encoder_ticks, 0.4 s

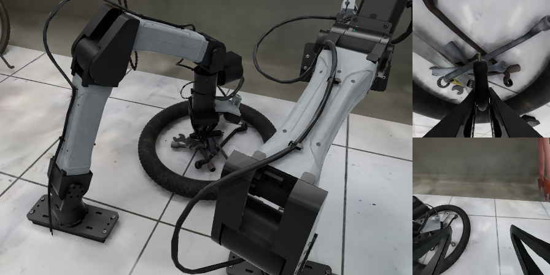R joints -18 51 66 -48 -17 -11, 274 -271 322, 84 2 -54, 2 -100 0, 98. L joints -36 118 91 -68 0 29, 301 17 66, -6 5 -100, -90 -44 3, 23. Camera -339 -181 641, 72 21 -66, 28 -96 0
1840,2632,2795,1498,1860,1925,98,1643,3385,3082,1277,2046,2373,23

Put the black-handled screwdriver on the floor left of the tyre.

1840,2632,2795,1498,1860,1925,98,1642,3359,3159,1214,2044,2372,18
